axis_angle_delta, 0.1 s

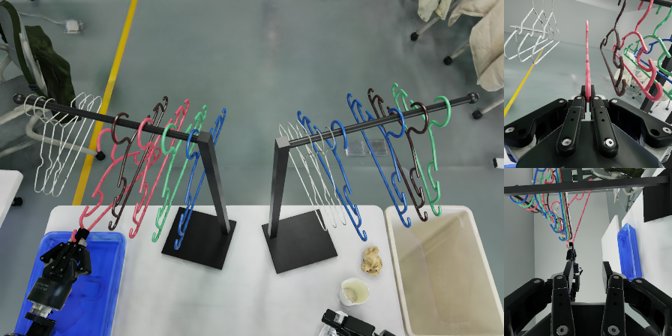R 259 -186 335, 48 88 -5, -8 -1 -100, 39. L 421 386 412, 97 -26 -4, -24 -95 19, 6. Camera 159 -25 1223, 48 2 -88, 2 -100 -1

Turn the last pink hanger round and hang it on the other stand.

right position: 0.0 0.0 0.0; rotation: 0.64 0.71 -0.31 0.1; gripper: 4.0
left position: -2.8 -0.5 -1.5; rotation: -0.66 0.71 -0.23 8.3; gripper: 0.0
